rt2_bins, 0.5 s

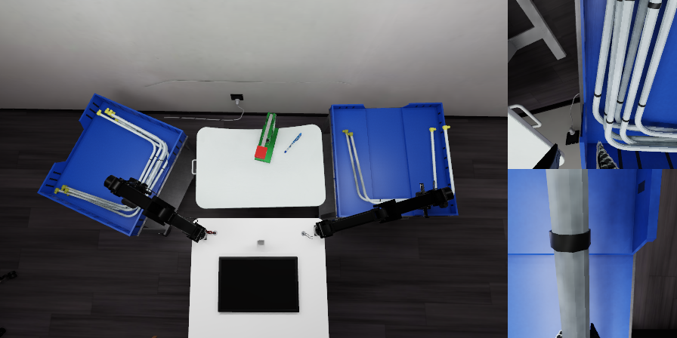R 129 -828 94, -1 -17 -99, -100 1 1, 12. L 252 585 175, 26 -14 -95, 44 90 -1, 25. Camera 6 3 1712, 20 1 -98, -3 -100 -2

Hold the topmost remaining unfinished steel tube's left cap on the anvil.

0 154 126 79 139 113 128 255 128 128 128 128 128 128 181
